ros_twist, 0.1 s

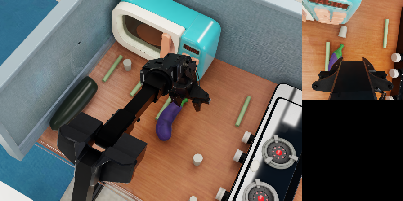R 404 -5 68, 17 -19 -97, 10 -97 21, 38. Camera -11 -160 857, 42 25 -87, 51 -86 0

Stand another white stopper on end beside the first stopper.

twist: {linear: {x: 0.067, y: 0.033, z: -0.006}, angular: {x: 0.31, y: -0.42, z: -0.29}}
gripper: {position: 0.038}
